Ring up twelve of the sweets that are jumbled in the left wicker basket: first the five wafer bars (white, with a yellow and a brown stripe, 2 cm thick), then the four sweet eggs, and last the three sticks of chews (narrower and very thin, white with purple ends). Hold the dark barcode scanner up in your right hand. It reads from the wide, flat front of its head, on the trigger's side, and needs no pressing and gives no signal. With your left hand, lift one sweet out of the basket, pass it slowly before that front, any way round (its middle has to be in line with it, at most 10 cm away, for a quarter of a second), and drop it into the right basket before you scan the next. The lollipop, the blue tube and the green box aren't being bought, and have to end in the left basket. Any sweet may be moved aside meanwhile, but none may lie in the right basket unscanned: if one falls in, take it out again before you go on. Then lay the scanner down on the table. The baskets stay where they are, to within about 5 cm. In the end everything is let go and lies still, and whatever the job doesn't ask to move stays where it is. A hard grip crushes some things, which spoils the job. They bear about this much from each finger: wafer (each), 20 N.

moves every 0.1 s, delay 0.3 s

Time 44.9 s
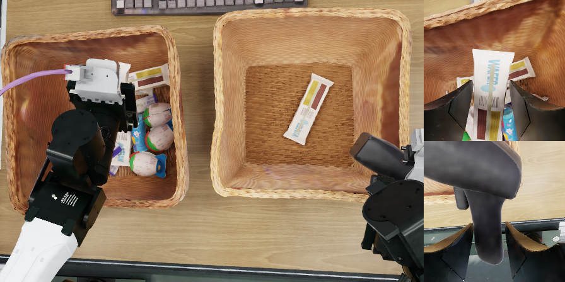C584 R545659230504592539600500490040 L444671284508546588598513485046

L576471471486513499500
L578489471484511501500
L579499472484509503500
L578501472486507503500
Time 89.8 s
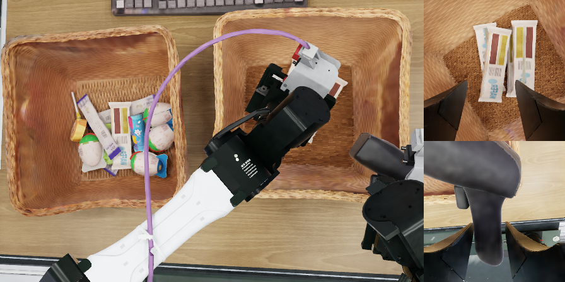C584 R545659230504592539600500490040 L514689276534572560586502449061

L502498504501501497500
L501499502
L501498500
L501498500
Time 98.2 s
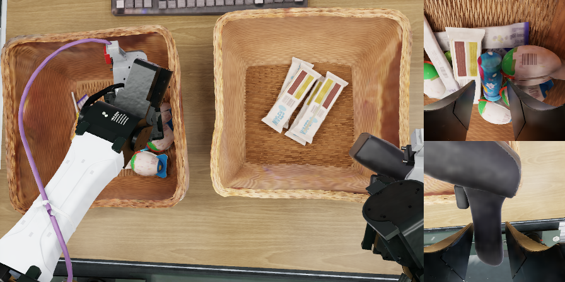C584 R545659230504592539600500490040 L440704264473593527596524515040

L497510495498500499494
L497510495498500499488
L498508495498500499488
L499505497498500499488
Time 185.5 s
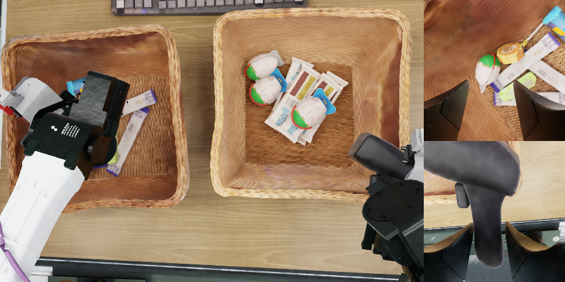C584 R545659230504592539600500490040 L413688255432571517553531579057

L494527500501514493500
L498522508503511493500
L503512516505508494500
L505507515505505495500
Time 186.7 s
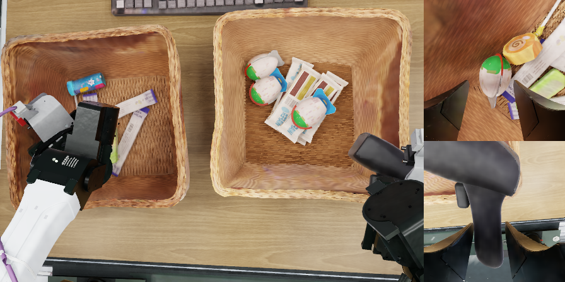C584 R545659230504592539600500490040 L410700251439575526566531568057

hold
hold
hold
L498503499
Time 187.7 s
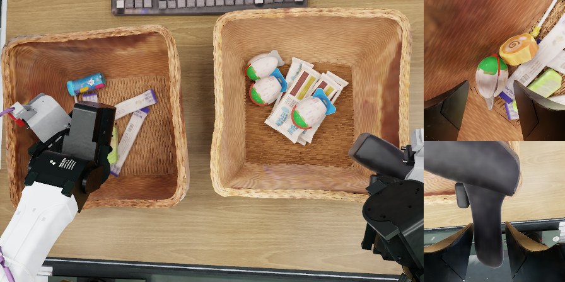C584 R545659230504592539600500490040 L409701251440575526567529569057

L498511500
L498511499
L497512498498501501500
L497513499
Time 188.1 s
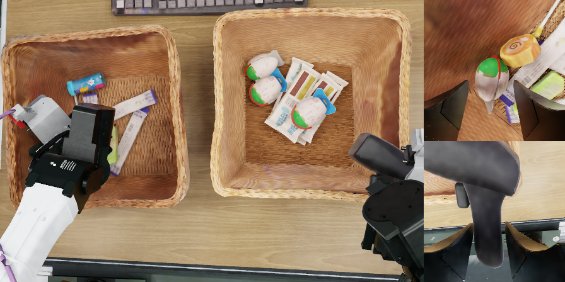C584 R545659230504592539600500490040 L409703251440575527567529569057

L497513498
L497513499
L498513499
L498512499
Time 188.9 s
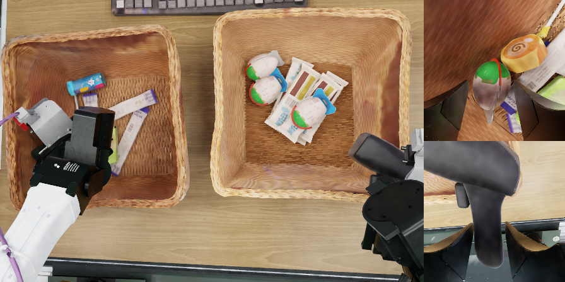C584 R545659230504592539600500490040 L408707250440575528567529568057

L499507498498500501488
L499506497498500501488
L499505497498500501488
L500504497498500501488
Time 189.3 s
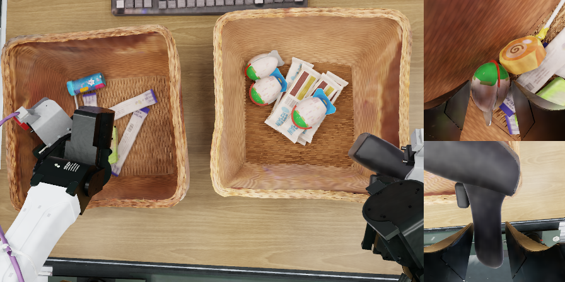C584 R545659230504592539600500490040 L408708251440575528567529568047

L500504497498500501494
L500504497498500501494
L499504497498500501494
L500504497498500501504
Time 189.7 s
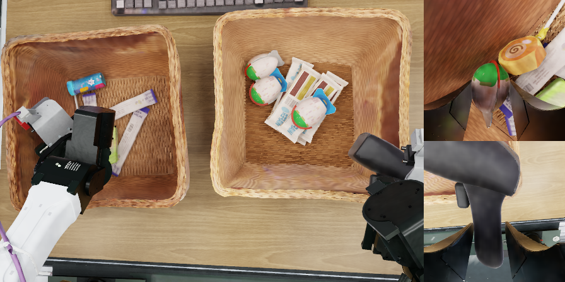C584 R545659230504592539600500490040 L408708251439575528567529568045

L500504497
L500504497
L500504497
L500504497
L500504497
L500504497
L501498499
L503492501
L505485503
L507477504
L512463509502504499500
L516451514506508497500
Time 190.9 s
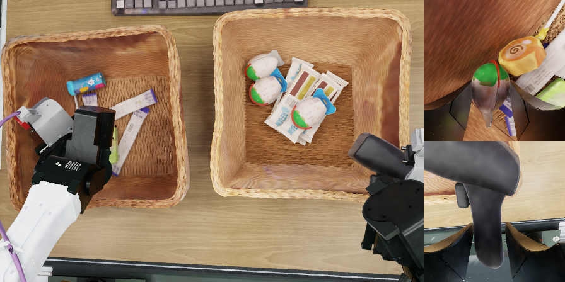C584 R545659230504592539600500490040 L408707250439575526567531568045

L519445516509513495500
L520441517511517494500
L518450514510516494500
L516461512507514495500
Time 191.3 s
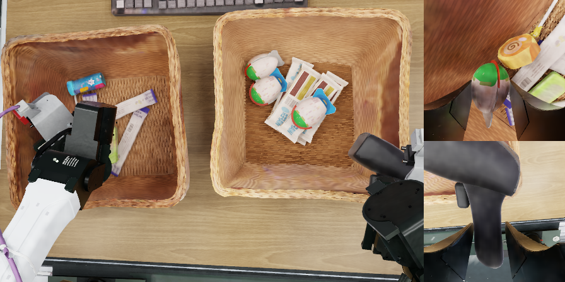C584 R545659230504592539600500490040 L411698253442575532571527564045

L512474509504510497500
L510481508503507498500
L508483507503505498500
L508483507504504498500
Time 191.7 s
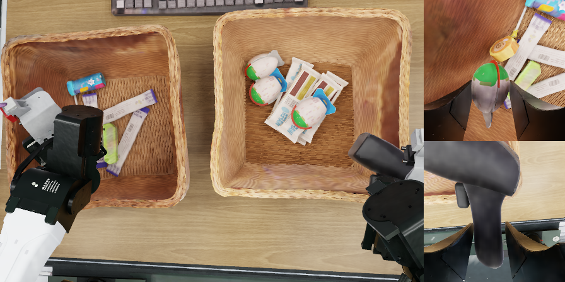C584 R545659230504592539600500490040 L413691254449576541579522558045

L507483507504503498500
L507482507505502498500
L506483507505502498500
L504488505504501499500
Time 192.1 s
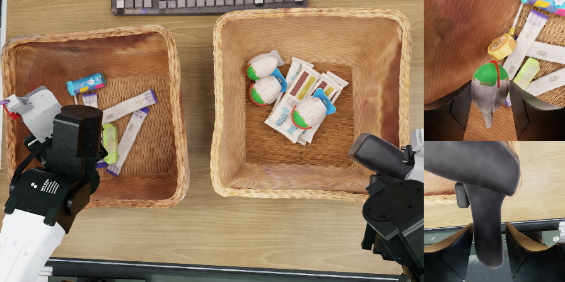C584 R545659230504592539600500490040 L414691254450576541580522556045

L501495502
hold
L499502499
L500502500
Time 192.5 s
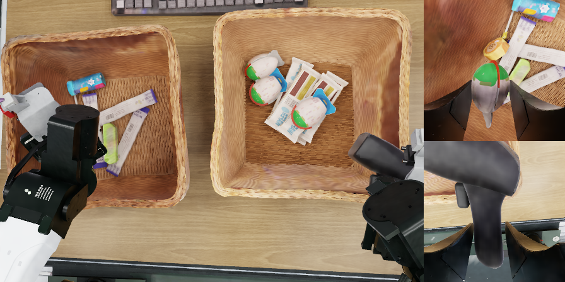C584 R545659230504592539600500490040 L415686256452575546581518555045

hold
hold
hold
hold
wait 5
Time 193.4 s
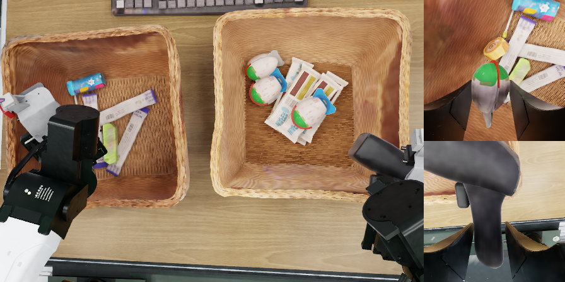C584 R545659230504592539600500490040 L415687256452575545581519555045

hold
L507493501501503500500
L514487501502506500500
L532471502504514500500
L546457503506520499500
L558445502507525499500
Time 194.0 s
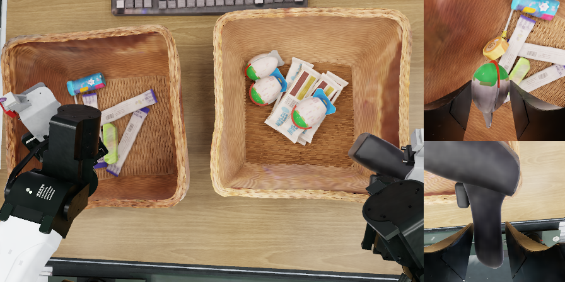C584 R545659230504592539600500490040 L417686257453575546583519553045

L562439501508527498500
L564444499506527499500
L564449497504527499500
L567457497503527500500
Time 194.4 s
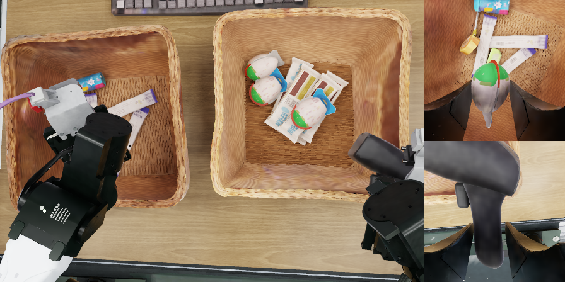C584 R545659230504592539600500490040 L436672259469572562594513533045

L571464499502527500500
L576475499502527500500
L579481500502527499500
L582485501503526497500
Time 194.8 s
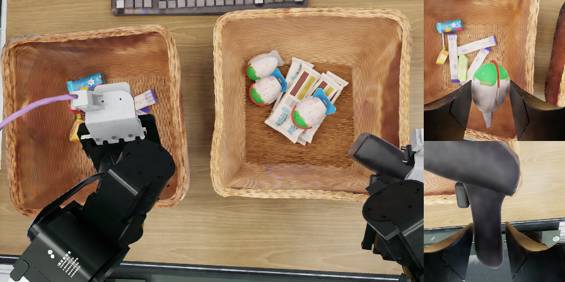C584 R545659230504592539600500490040 L462654259493567574600508502045

L585486504504526495500
L589487507505525493500
L591487509506525492500
L586490511506524491500
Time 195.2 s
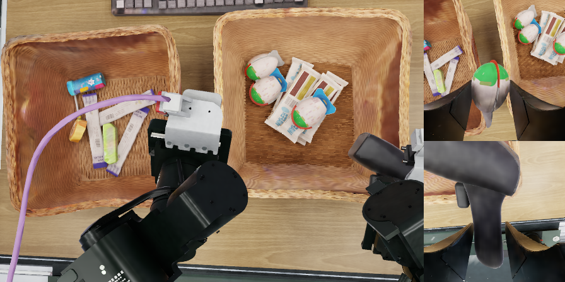C584 R545659230504592539600500490040 L487650258513566574597508476045

L579493511506523491500
L558500514505517492500
L541505516504512493500
L526505516503508493500
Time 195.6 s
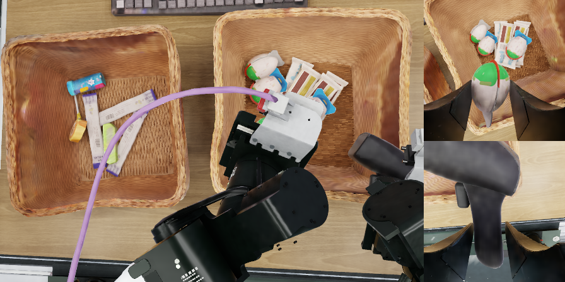C584 R545659230504592539600500490040 L511651260531564570590505456045

L519503515503505494500
L515503514503504494500
L511506515503502495500
L509510516502501496500
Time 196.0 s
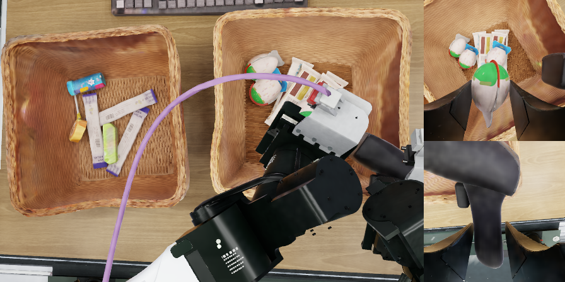C584 R545659230504592539600500490040 L518654261538563568586503449045

L507513516501501497500
L507517515
L507519515
L508522516
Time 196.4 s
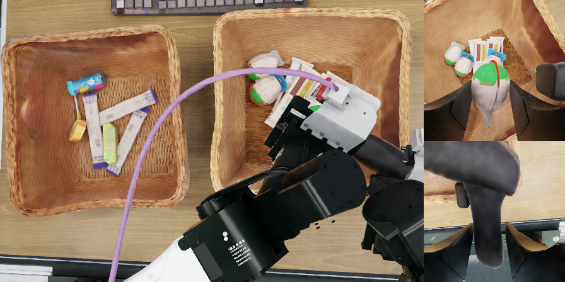C584 R545659230504592539600500490040 L521655264540560569586502449045

L509525518
L510541524498501499500
L511556528495501501500
L510563527493501502500
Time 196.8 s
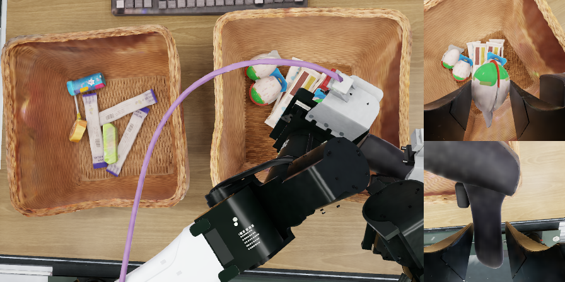C584 R545659230504592539600500490040 L523660267540561569586502448045

L507563523491501503500
L506543516494502500500
L507522513497502497500
L506508508498502496517
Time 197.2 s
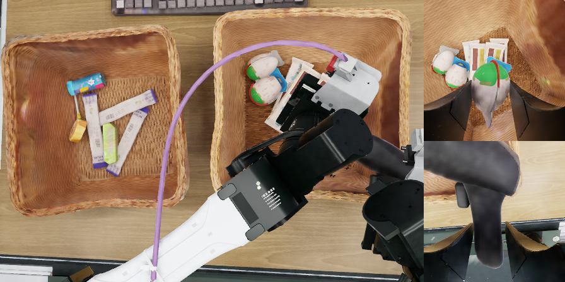C584 R545659230504592539600500490040 L524680273534569564586504449045

L504507506498502497517
L503506505499501498515
L502501506
L501498507
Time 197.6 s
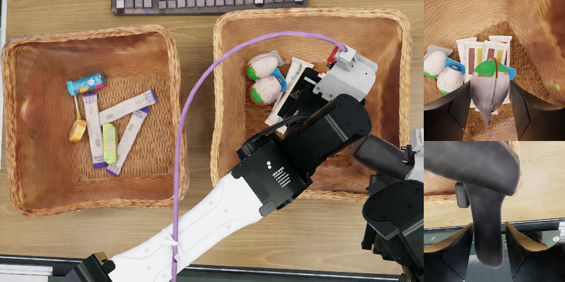C584 R545659230504592539600500490040 L525685274535571561586502448060

L501497507500500497500
L501497506
L502497506
L502498503
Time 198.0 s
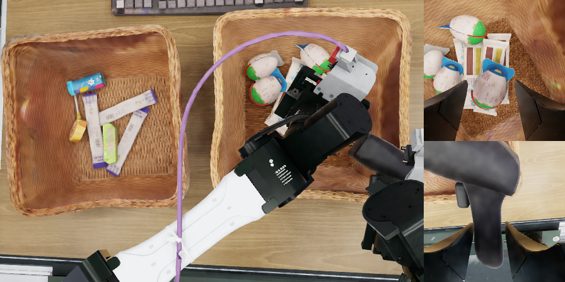C584 R545659230504592539600500490040 L525686275535571561585502448061

L503498501
L502499500
hold
hold
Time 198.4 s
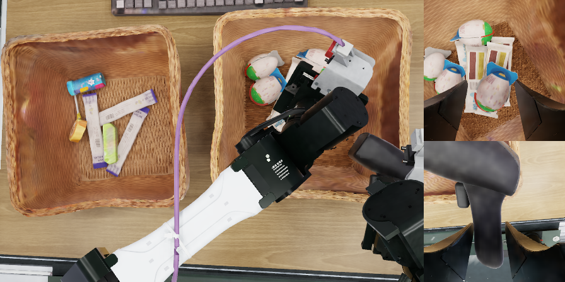C584 R545659230504592539600500490040 L526685276537570561585500448061

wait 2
L493494499500502501494
L485488498499504501494
L466473497498508502488
L446457496497511503488
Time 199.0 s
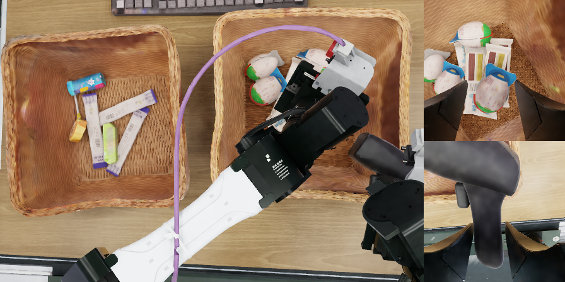C584 R545659230504592539600500490040 L526685276537570560585500447058

L427442492496514504488
L420434489495516505494
L416445483494519506500
L414463477491521508500
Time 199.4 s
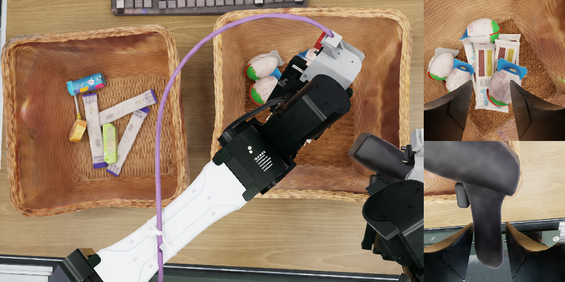C584 R545659230504592539600500490040 L512675280541571557581500442044

L412482474489523509500
L411492473488524508500
L412505472489525507500
L414516469489525506500
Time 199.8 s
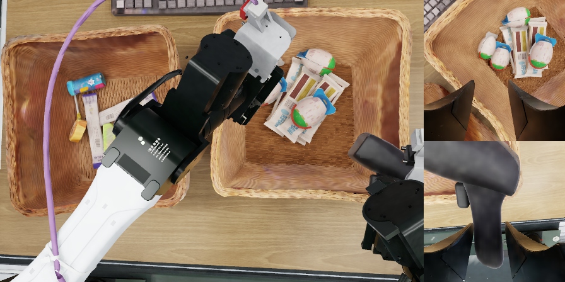C584 R545659230504592539600500490040 L489661282544574550575501433043

L422534468490526506500
L429546468490526505500
L440555471492525504500
L447558474494524503500
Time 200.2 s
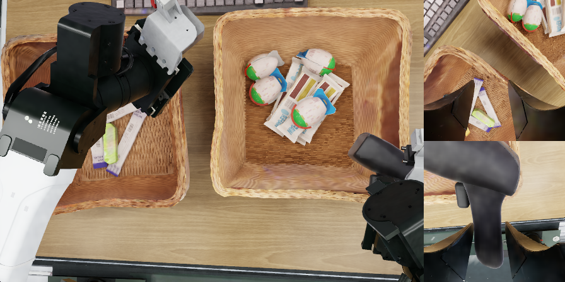C584 R545659230504592539600500490040 L456665282545581537563501422043

L459553478496521502500
L467549482497519501500
L480538487498516499500
L488531488498513498500
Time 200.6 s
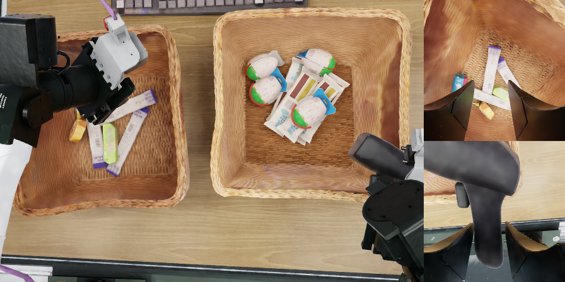C584 R545659230504592539600500490040 L436680278545585526550500413043

L498520488497509497500
L504513487497507497500
L507509486496505496500
L507509485495503496500
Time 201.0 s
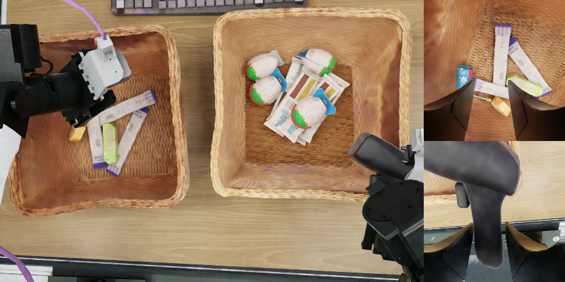C584 R545659230504592539600500490040 L430687279545586523542503409043

L507509484494503496500
L507509483493502496500
L506508484494502496500
L505506487494501497500
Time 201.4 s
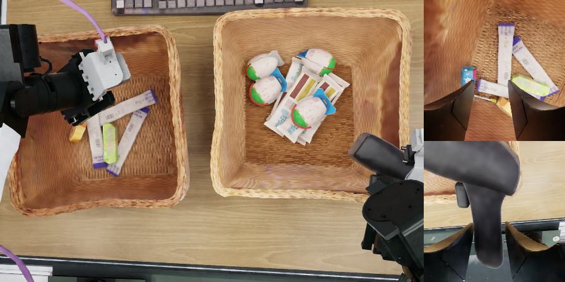C584 R545659230504592539600500490040 L430688279546586523539504408043

L503503490496501498500
L501500495
L500500497
hold
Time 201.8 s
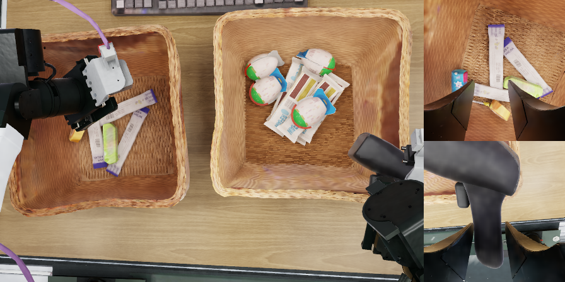C584 R545659230504592539600500490040 L432689276549585519538499408043

hold
hold
hold
L498511501498499505500
